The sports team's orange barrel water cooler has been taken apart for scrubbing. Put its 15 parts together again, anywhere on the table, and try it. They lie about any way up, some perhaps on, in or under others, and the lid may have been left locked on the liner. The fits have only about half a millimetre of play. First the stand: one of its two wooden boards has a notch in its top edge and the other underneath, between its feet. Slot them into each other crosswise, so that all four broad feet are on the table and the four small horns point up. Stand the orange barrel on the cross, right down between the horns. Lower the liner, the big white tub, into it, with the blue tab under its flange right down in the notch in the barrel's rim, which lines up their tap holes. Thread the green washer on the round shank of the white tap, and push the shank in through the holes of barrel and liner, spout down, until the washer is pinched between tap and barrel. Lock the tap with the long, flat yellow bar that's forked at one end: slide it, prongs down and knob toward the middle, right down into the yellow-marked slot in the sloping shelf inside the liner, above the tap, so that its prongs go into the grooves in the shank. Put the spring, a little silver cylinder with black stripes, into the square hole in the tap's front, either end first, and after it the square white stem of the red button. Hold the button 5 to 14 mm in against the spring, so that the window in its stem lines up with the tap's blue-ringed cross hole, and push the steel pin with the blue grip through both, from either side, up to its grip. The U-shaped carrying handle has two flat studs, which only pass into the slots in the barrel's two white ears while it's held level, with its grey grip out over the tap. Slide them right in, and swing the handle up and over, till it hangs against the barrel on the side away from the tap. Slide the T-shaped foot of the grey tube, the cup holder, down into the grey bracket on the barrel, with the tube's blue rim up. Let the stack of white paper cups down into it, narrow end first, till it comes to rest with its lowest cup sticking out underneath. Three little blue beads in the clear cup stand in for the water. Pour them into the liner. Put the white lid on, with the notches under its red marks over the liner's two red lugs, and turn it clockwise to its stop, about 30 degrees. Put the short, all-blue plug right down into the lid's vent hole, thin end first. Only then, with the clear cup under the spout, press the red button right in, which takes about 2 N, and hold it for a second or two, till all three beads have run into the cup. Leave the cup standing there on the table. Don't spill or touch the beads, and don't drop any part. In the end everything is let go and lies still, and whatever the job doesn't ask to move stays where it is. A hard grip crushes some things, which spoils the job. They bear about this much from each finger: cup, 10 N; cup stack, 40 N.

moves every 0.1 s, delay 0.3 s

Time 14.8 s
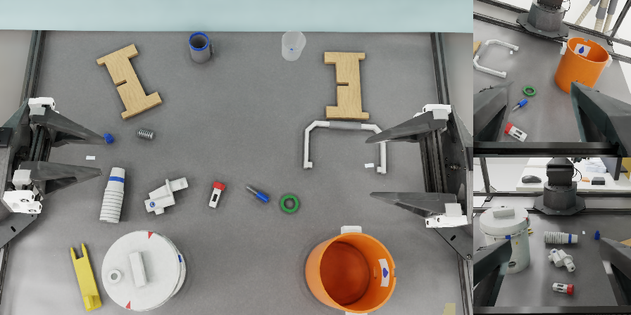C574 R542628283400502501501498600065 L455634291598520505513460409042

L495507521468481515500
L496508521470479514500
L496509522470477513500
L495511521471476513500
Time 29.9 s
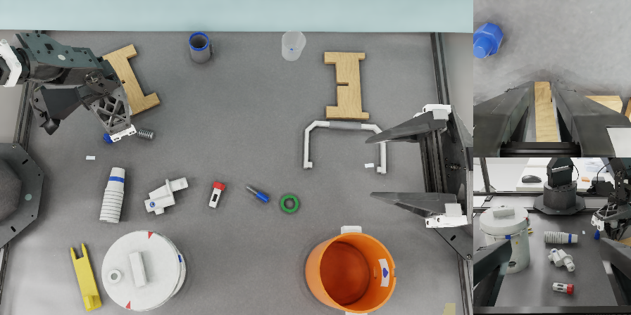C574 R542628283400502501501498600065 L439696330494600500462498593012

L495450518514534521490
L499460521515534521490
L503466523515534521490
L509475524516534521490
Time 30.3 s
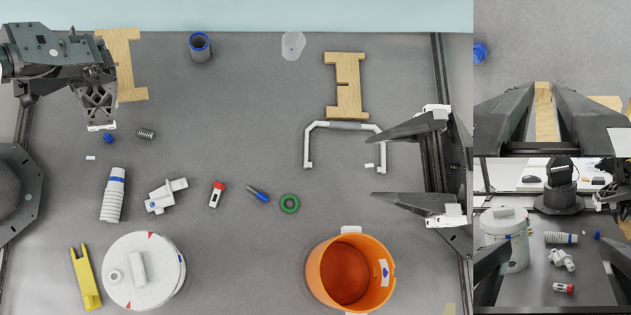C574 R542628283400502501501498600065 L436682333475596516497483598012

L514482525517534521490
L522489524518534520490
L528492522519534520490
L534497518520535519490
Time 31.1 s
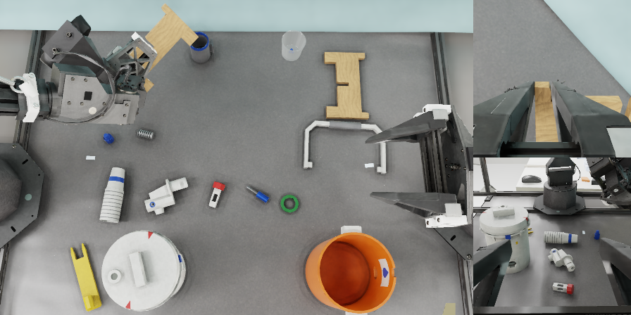C574 R542628283400502501501498600065 L447674347472560575579470554012

L558504489523534514490
L557501483522532511490
L554499478521530509490
L549495474519527507490
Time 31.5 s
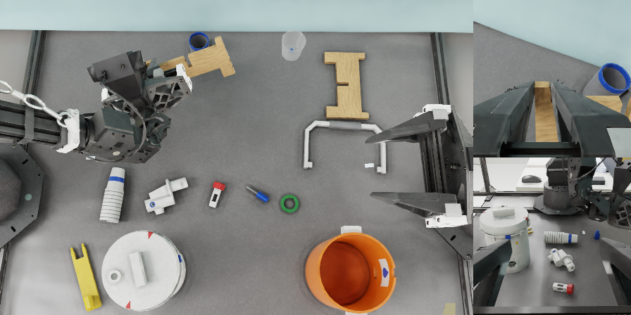C574 R542628283400502501501498600065 L464677346498535594598481510012

L546493471518525505490
L543492469516523503490
L541490468515521502490
L533496474512516500490
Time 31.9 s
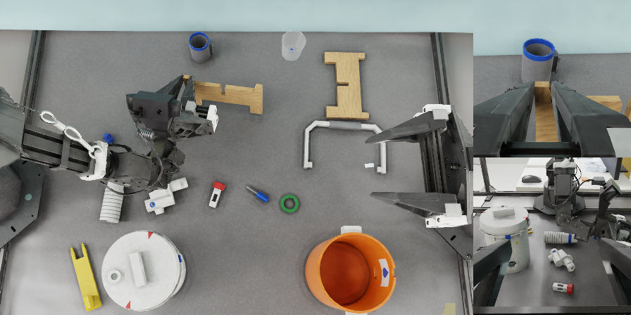C574 R542628283400502501501498600065 L481679339527515595596495474012

L525503480509512499490
L515500489505507498490
L510497492503504498490
L507496494
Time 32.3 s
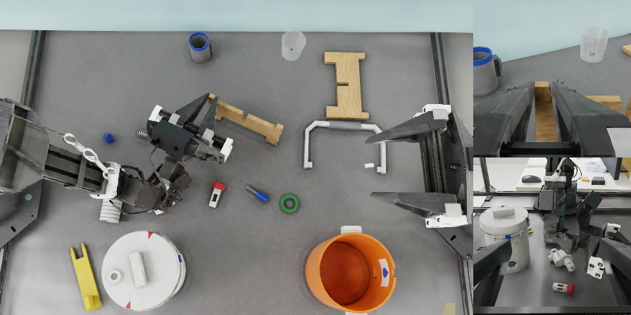C574 R542628283400502501501498600065 L491680330545503589589503455012

L506496495
L505496495
L505496495
L505496495
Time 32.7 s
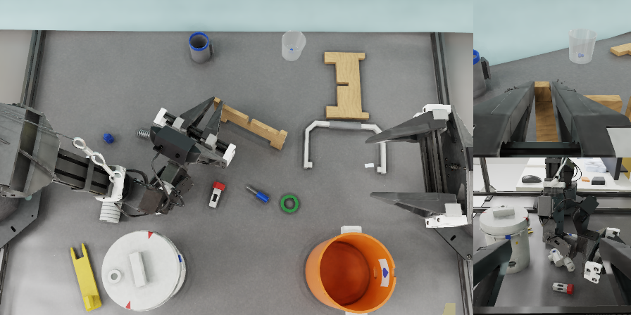C574 R542628283400502501501498600065 L492680330547501588588503453012

L503497497
L501497500
L500497502
L500497502
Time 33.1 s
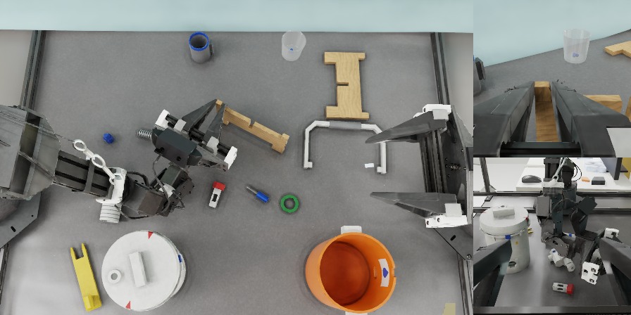C574 R542628283400502501501498600065 L493680328549500587587503451012

L500498501
L500498502
L500498501
L500498501
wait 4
L499502501499500501490
L497506501498499502490
L497506501498499502490
L498506501
L498508500
L499507500
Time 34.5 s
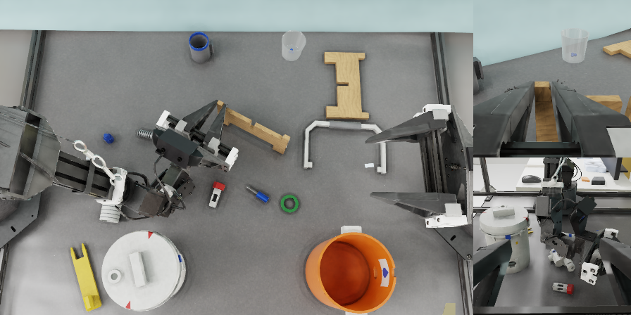C574 R542628283400502501501498600065 L493680328549501587587503451012

L498507501
L499507500
L499507500
L499507500
L499506500
L499505500
L499506500
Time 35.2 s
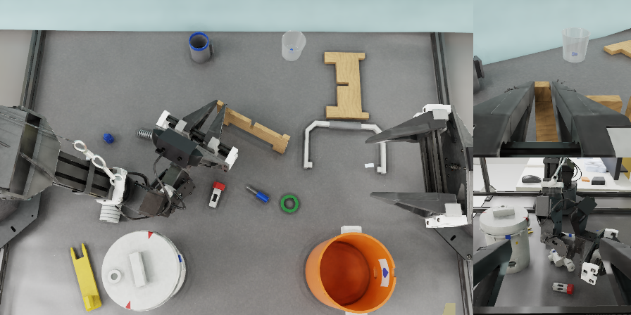C574 R542628283400502501501498600065 L493680328548501588588502452012

L499504500
L499505500
L499505500
L499505500
L499505500
L499504500
L499504500
L499505500
L499507499
L499507499
L499507499
L499507499
L498507499
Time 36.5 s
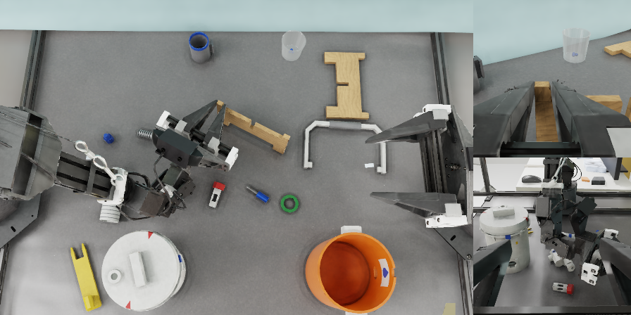C574 R542628283400502501501498600065 L493680328548501588588502452012

L499507499
L498507499
L499507499
L499507499
L499507499
L499508498
L498507499
L498507499
L499507498
L499507498
L499502499
L499497500500500501490
L499492499
L499488499
L499491499
L499496499
L499496499
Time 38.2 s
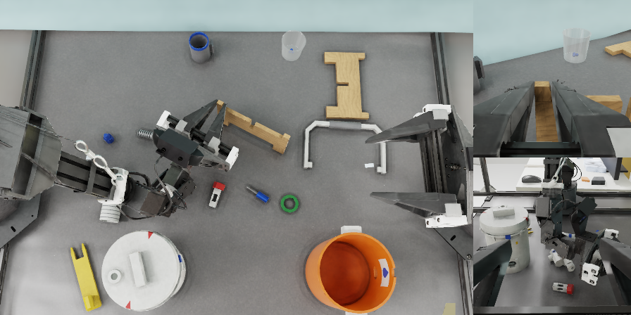C574 R542628283400502501501498600065 L494680328548502588588503452012

L500496498
L499496499
L499497499
L498497499
L499496499
L499497499
L499497500
L500497500
L500497500
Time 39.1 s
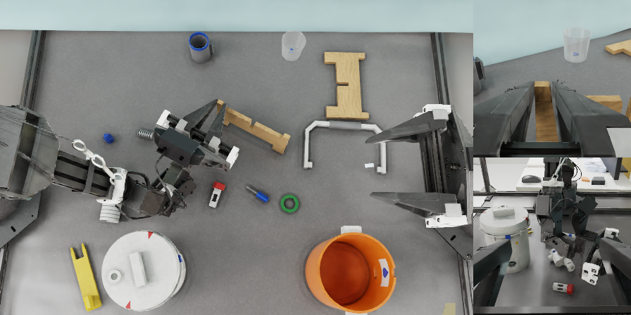C574 R542628283400502501501498600065 L493680328548502588588504452012

L500497499
L500497500
hold
L501498500
L501497500
L501498499
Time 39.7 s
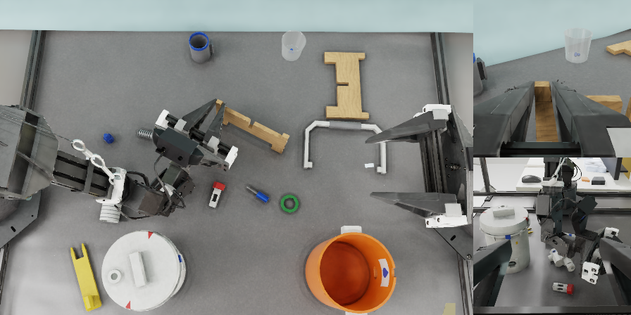C574 R542628283400502501501498600065 L493680328548501588588504452012

hold
hold
hold
L501503499
L500506500
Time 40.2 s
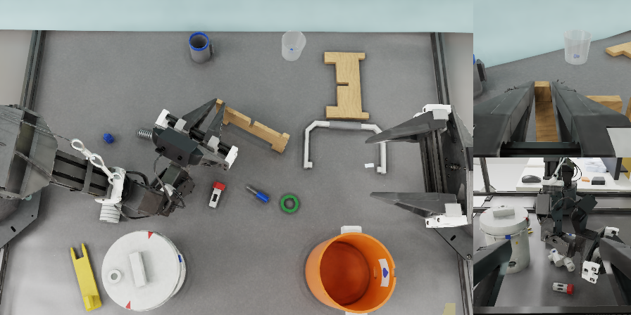C574 R542628283400502501501498600065 L493679328548501588588503452012

L500509499
L500511499
L500513499
L501510499
L501508499
L501508499
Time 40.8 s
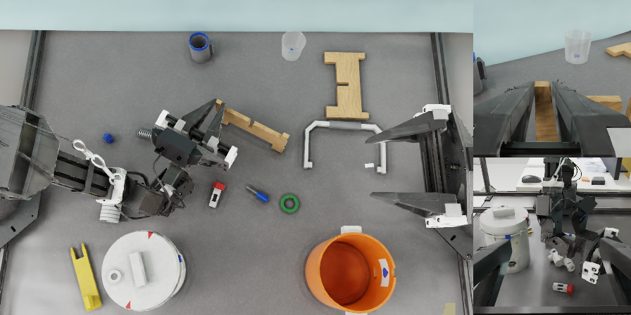C574 R542628283400502501501498600065 L493680329547501588588502453012

L501507499
L501507498
L501507498
L501506499
L501507499
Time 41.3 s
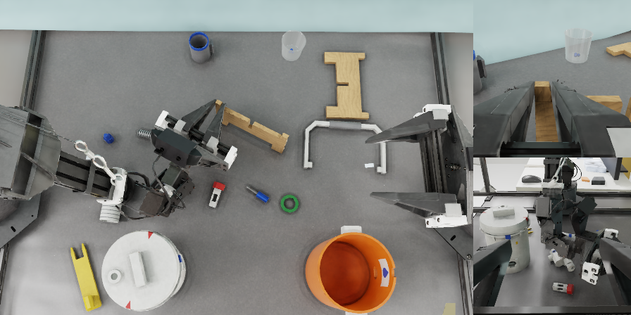C574 R542628283400502501501498600065 L493680328547500588588502453012

L500507500
L500507500
L500506500
L500506500
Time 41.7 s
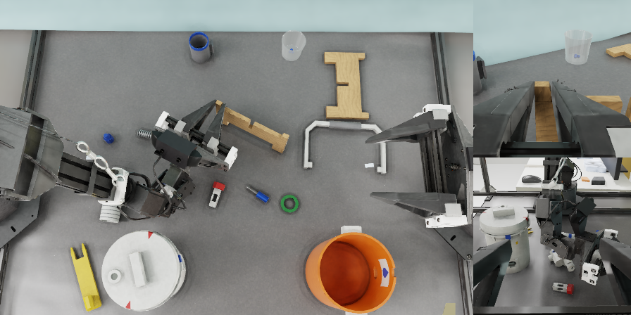C574 R542628283400502501501498600065 L493680328547499588588502453012

L500507500
L500506499
L500506499
L500506499
L500507499
L500508498500500502490
L500508499
L499508499
L499508499
L499507499
L499507499
L499507499
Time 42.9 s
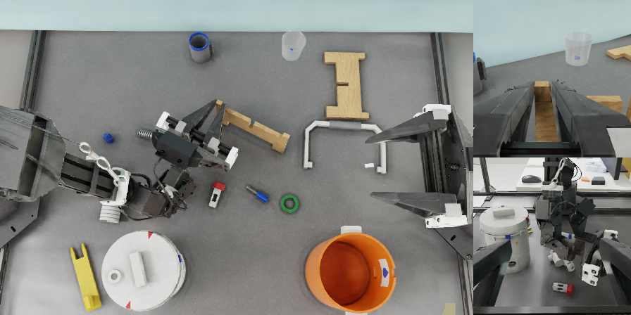C574 R542628283400502501501498600065 L493680329547499588588502453012

L499507499
L499508499
L500507498
L499507499
L499508499
L499508499
L499507499
L499502499
L500498499499500501490
L500493499
L499488499500500500490
L499491499
L500496498
L499496500
L499496499
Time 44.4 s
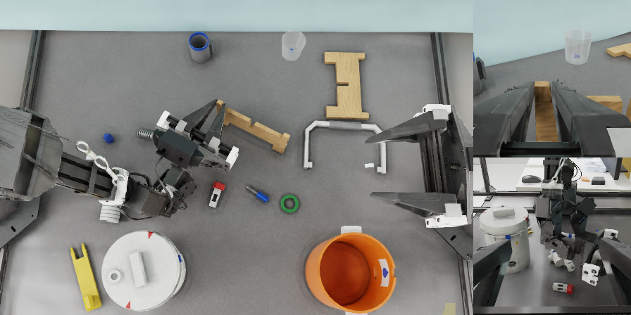C574 R542628283400502501501498600065 L493680328547500588588503453012

L499496500
L499496500
L499496500
L499496500
L499496500
L498497501
L499497501
L499497501
L500497500
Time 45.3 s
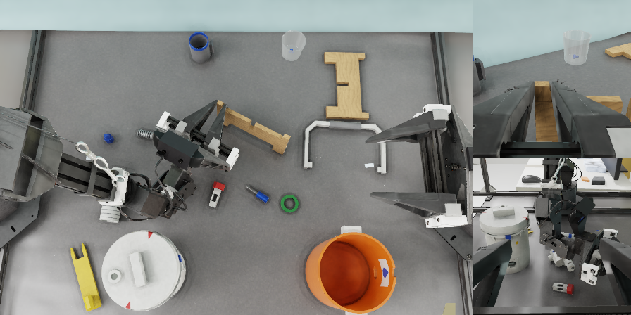C574 R542628283400502501501498600065 L493680328547499588588503453012

L499498501
hold
hold
hold
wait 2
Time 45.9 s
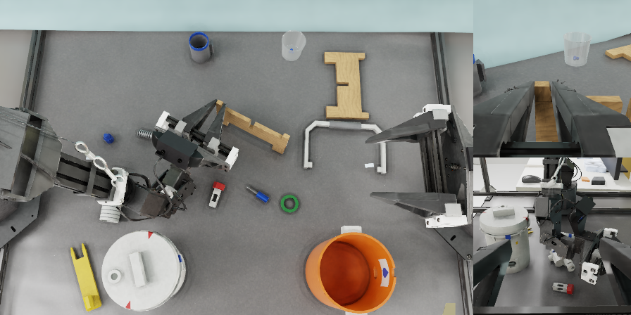C574 R542628283400502501501498600065 L493679328547499588588502453012

L500503500
L500506500
L499507501501500500490
L499510501
L499513501
L499511501
L500509501
L499508501
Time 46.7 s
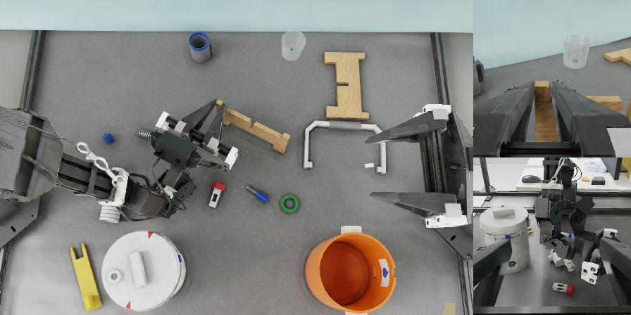C574 R542628283400502501501498600065 L493680328547498588588501453012

L500507501
L500507501
L499508501
L500507500
L500506500
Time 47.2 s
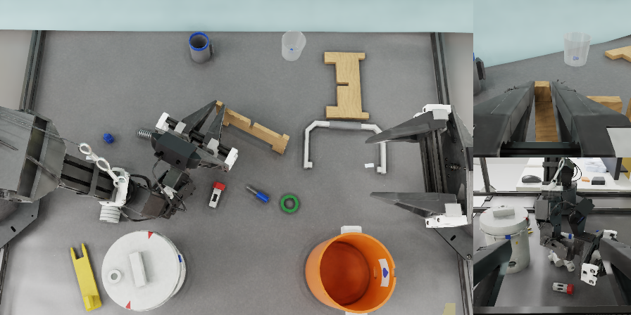C574 R542628283400502501501498600065 L493680328547497588588501453012

L500505500
L500505500
L500505501
L500506500
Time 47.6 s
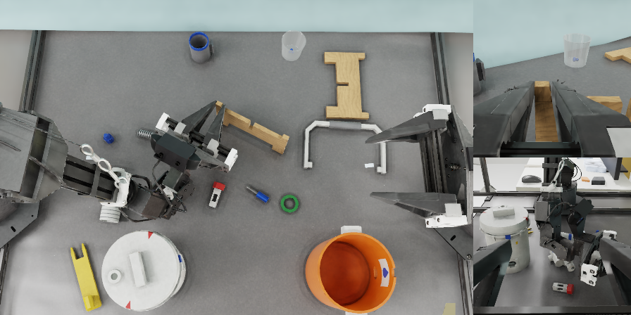C574 R542628283400502501501498600065 L493680328547496588588501453012

L500505500
L500505500
L500505500
L500505500
L500505500
L500506500
L500508499
L500508499
L500507500
L500508500
L500508499
L499508500
L499508500
L499508500
L499508499
L499508499
L499507499
L499508499
L499508500
L500508499
L499505500500500501490
L499502501501500500490
L499499501502500500490
L500496502503499499490
L500497502
L500499501
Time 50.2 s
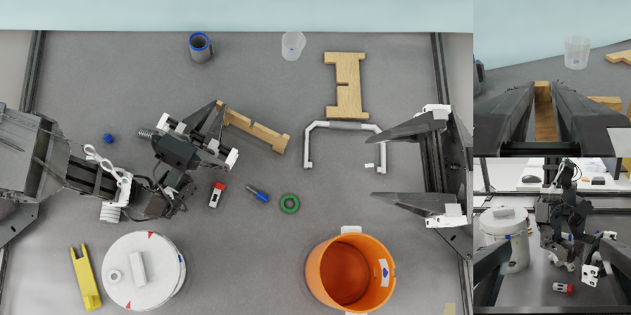C574 R542628283400502501501498600065 L493680328547495588588501453012

L500498501
hold
hold
hold
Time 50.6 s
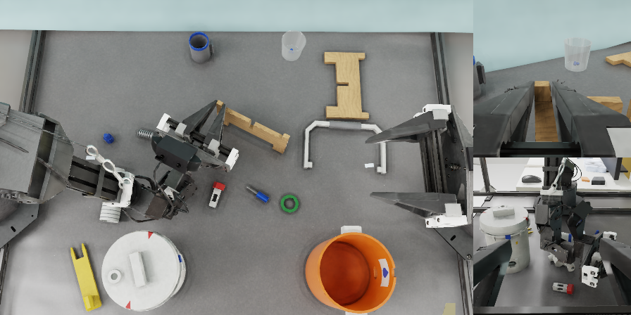C574 R542628283400502501501498600065 L493680328546493588589501454012

hold
hold
L499499502
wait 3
L499499501500500499514
L499500501500500499508
L500500500500500499505
hold
hold
L501499498
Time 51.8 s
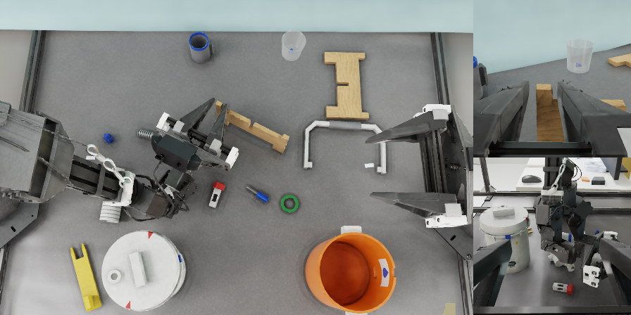C574 R542628283400502501501498600065 L493680329546493589589502454020

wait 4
L500491500
L500482500
L500466500
L500455500
L499456500
L499459500
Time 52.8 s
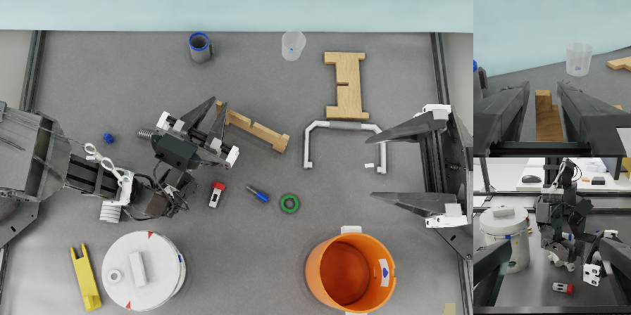C574 R542628283400502501501498600065 L493674329546492589589502454020

L499475500
L499487500
L499495500
L499496500
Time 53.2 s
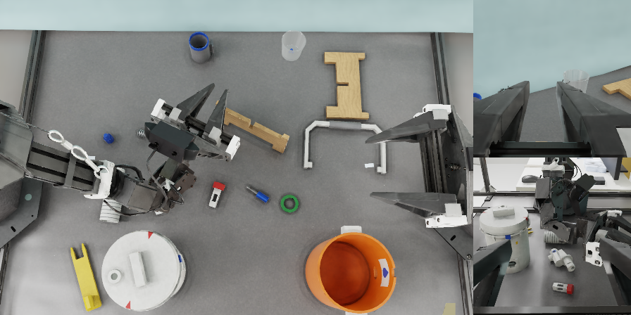C574 R542628283400502501501498600065 L493663329546492589589501454020

L499495500
L499496500
L499498500
hold
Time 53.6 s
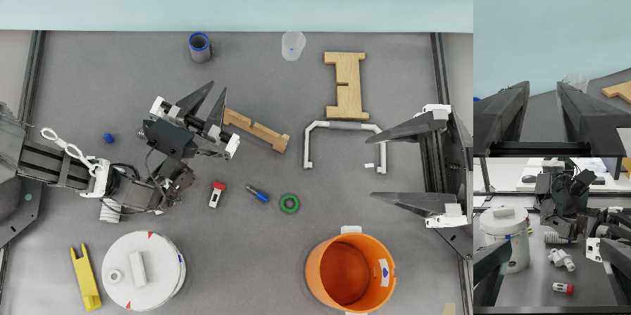C574 R542628283400502501501498600065 L493662329546492589589501454020

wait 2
R492510512495505492500
R484521524490509483500
R478531539484515476500
R478535548481519473500
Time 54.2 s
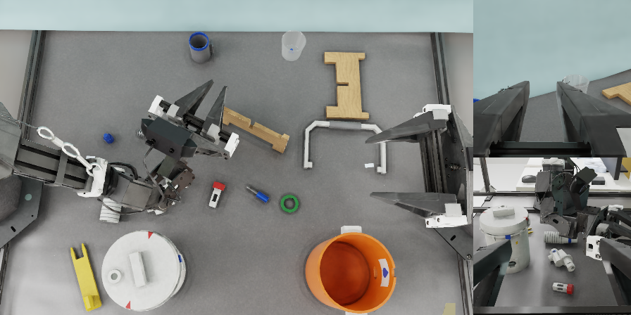C574 R541629283400505502502499600065 L493662329546493589589501454020

R484539552479521472500
R489540553478523473500
R497540552477525474500
R503540552478525474500
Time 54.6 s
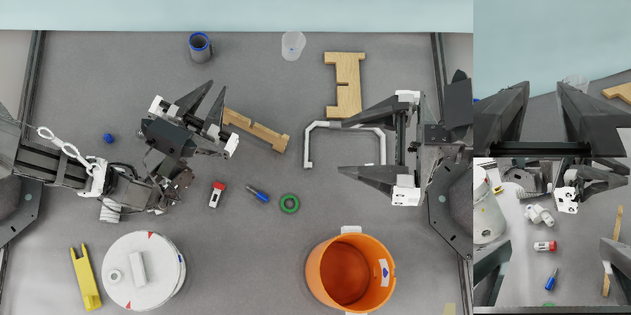C574 R534646301412544520530518594065 L493662329546493589589501454020

R510539551479526476500
R515538550478528477500
R522537547478528477500
R526536544479529478500
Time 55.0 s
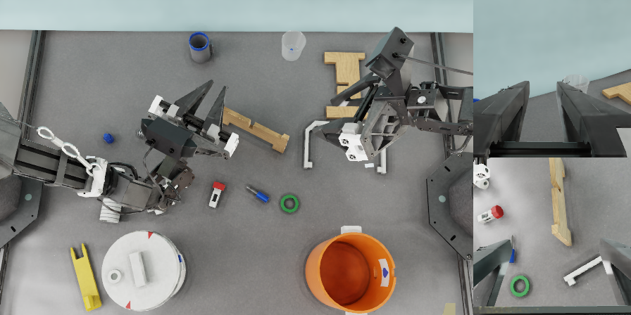C574 R535661317437573526561526575065 L493662329546493589589501454020

R531534541479530479500
R534532538479530479500
R536528533481529480500
R536525529482528481500
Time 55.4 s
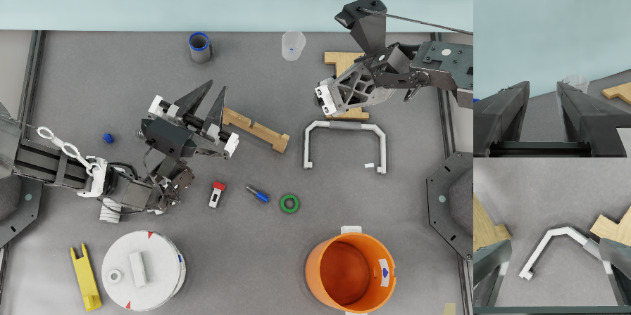C574 R546678334475595517592518534065 L493662329546493589589501454020

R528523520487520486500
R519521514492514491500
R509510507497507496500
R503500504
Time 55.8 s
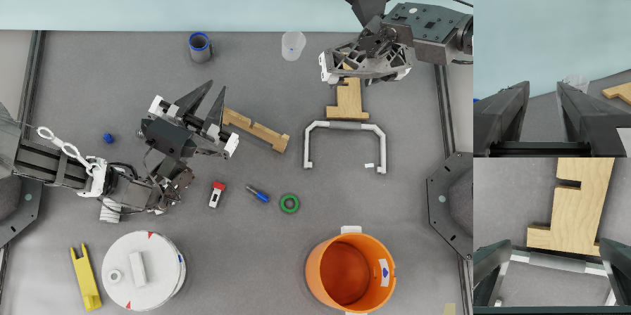C574 R557689343499600502600501504065 L493662329546493589589501454020

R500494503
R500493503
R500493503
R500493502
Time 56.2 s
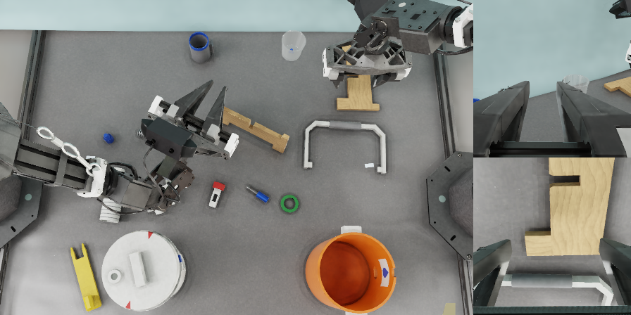C574 R560693344503600498600497498065 L493662329546493589589501454020

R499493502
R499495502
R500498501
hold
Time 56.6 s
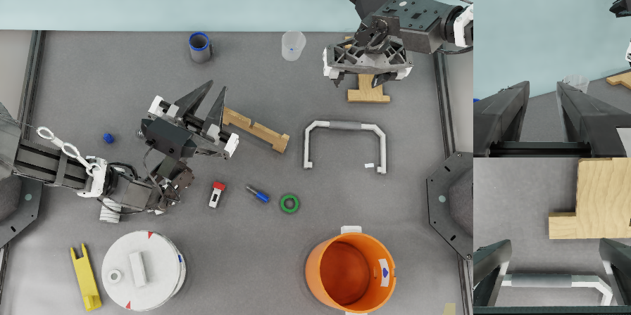C574 R560692344503600498600497498065 L493662329546493589589501454020

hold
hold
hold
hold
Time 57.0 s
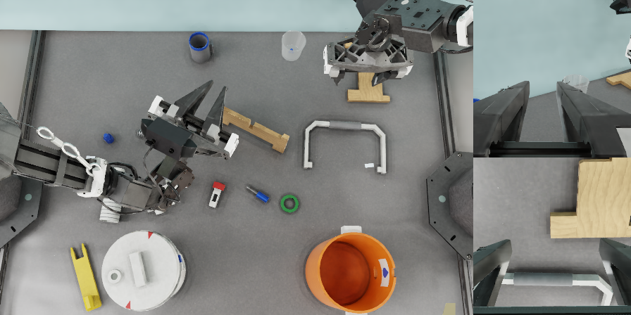C574 R560691345502600499600498498065 L493662329546493588589501454020

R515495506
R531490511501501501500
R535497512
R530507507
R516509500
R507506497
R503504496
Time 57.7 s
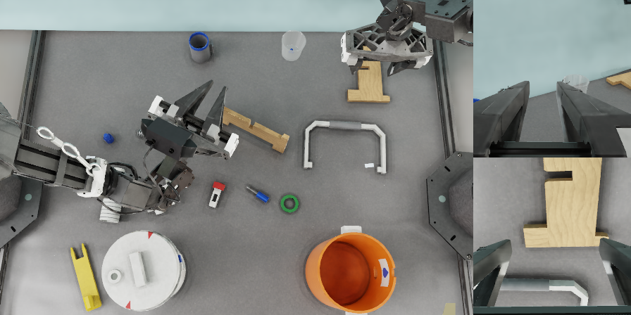C574 R570690350501600501600499496065 L493662329546493588589501454020

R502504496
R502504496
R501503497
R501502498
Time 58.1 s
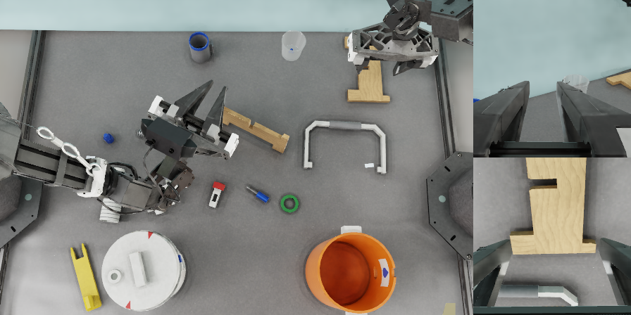C574 R571690349501600501600499496065 L493662329546493588589501454020

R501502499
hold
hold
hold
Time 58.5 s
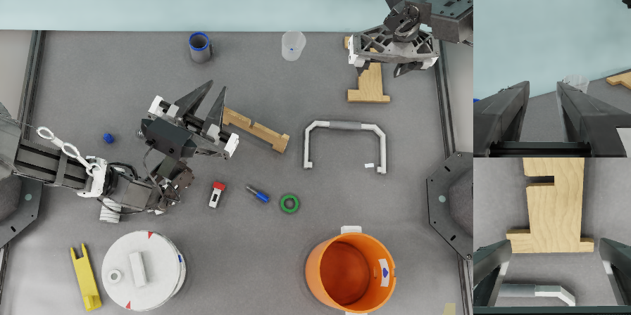C574 R571691349501600500600499497065 L493662329546493588589501454020

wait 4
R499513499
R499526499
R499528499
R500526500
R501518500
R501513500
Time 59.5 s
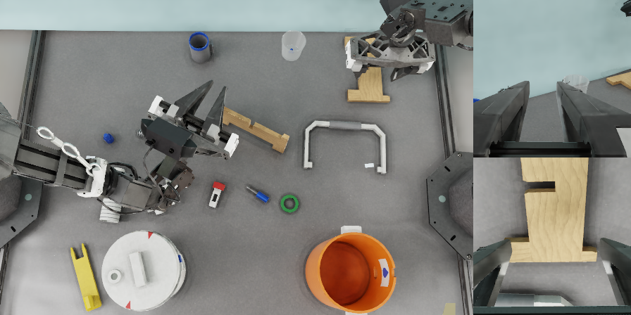C574 R570697349501600500600499497065 L493662329546493588589501454020

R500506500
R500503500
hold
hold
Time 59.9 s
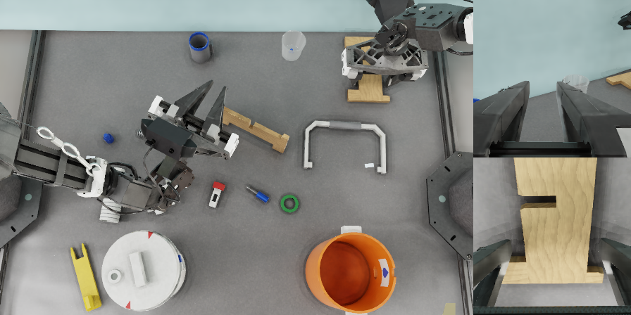C574 R570702349501600500600499497065 L493662329546493588589501454020

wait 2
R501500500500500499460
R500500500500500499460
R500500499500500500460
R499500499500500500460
